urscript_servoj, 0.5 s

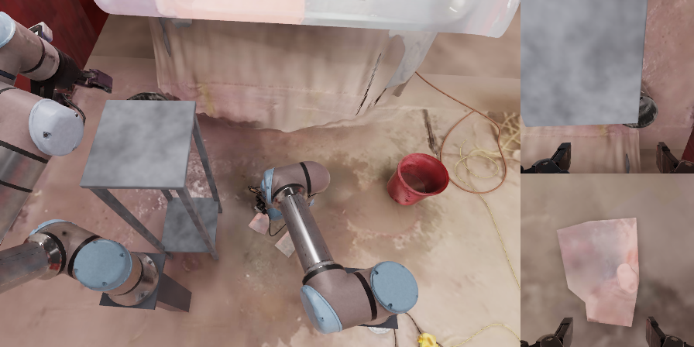R joints 109 18 62 -169 -89 54, 498 -40 48, -1 0 -100, 56 83 -1, 76. L joints 71 -125 112 -102 -80 -16, 378 410 1074, 46 2 -89, -1 100 1, 88. Camera -134 -39 1645, 47 3 -88, 7 -100 1
servoj([1.9007, 0.3106, 1.0829, -2.9526, -1.5599, 0.9342]) # right
rq_move(35) # right
servoj([1.2431, -2.1876, 1.9573, -1.7814, -1.4032, -0.2867]) # left
rq_move(0) # left

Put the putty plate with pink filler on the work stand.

servoj([1.9050, 0.4054, 0.9529, -2.9263, -1.5636, 0.9391]) # right
